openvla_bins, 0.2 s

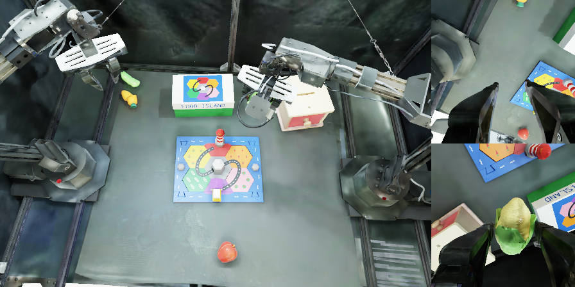R 118 -119 801, -13 36 93, -91 -41 3, 47. L -278 -156 734, -1 41 91, 86 -46 22, 32. Camera 890, 1 -41 -91

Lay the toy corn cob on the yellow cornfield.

121 134 125 129 130 131 186 128 128 128 128 128 128 139
